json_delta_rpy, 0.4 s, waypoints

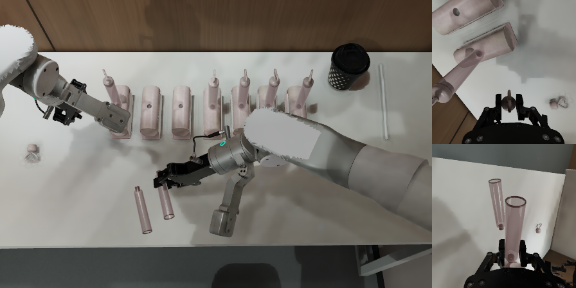R 423 97 83, -12 79 -61, -8 60 80, 20. L 568 279 128, 28 -1 -96, -88 40 -26, 21. Camera 146 3 872, 42 -1 -91, 1 -100 2

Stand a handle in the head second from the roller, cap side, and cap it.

{"right": {"position": {"x": 34.3, "y": 5.1, "z": 5.3}, "rotation": {"roll": 5.8, "pitch": 16.8, "yaw": -19.1}, "grip": 0.00}, "left": {"position": {"x": -5.8, "y": -21.9, "z": 28.9}, "rotation": {"roll": -9.4, "pitch": 3.5, "yaw": 8.7}, "grip": 0.00}}
